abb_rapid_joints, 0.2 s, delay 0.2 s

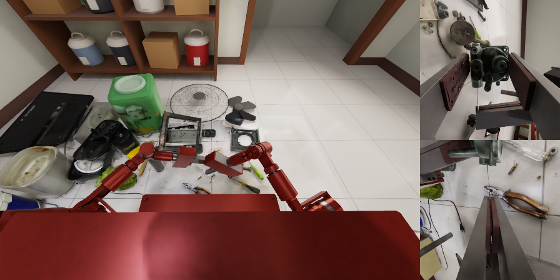R joints 124 -97 -115 -69 36 81 38, 406 9 198, 10 57 -82, -14 -81 -58, 0. L joints -104 -92 123 -73 -69 53 -7, 467 9 206, 10 -91 -41, -7 -41 91, 39. Torso joints 121. Base. Camera 114 -2 884, 58 0 -81, -1 -100 0
T_ROB_R: MoveAbsJ [124.0,-97.1,-115.0,-69.3,36.5,81.3,37.5], vmax, fine, tool0;
T_ROB_R: g_MoveTo 0.4;
T_ROB_L: MoveAbsJ [-103.6,-91.6,123.3,-73.3,-69.2,52.9,-6.8], vmax, fine, tool0;
T_ROB_L: g_MoveTo 39.1;
Set_torso [121.1];
Set_base [0.0,0.0,0.0];

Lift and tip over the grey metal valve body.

T_ROB_R: MoveAbsJ [126.0,-96.0,-116.9,-68.0,38.9,80.4,38.4], vmax, fine, tool0;
T_ROB_R: g_MoveTo 0.0;
T_ROB_L: g_MoveTo 34.3;
Set_base [0.1,0.0,0.0];
